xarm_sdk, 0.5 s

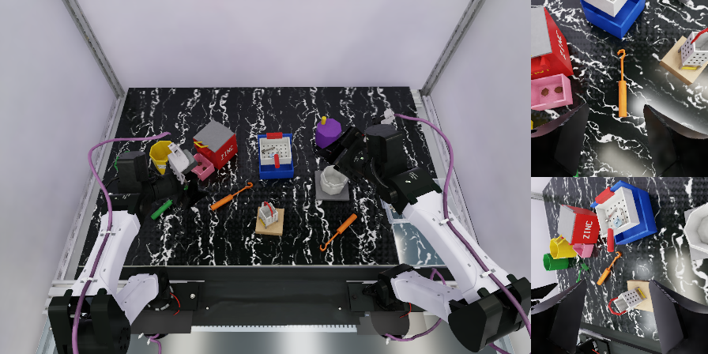R 290 -143 244, 75 36 -55, -15 -72 -68, 60. L 263 201 167, 54 -73 -43, -81 -58 -3, 58. Camera -176 11 952, 51 1 -86, 0 -100 -1
right.set_servo_cartesian([290.1, -142.7, 243.6, -129.1, -28.9, -42.8])
right.set_gripper_position(599)
left.set_servo_cartesian([263.3, 200.5, 166.5, -176.5, -64.7, -57.5])
left.set_gripper_position(578)

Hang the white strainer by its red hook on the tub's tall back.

right.set_servo_cartesian([290.0, -142.8, 243.3, -129.2, -28.9, -42.7])
left.set_servo_cartesian([248.4, 217.6, 194.0, -180.3, -55.7, -53.8])
left.set_gripper_position(599)
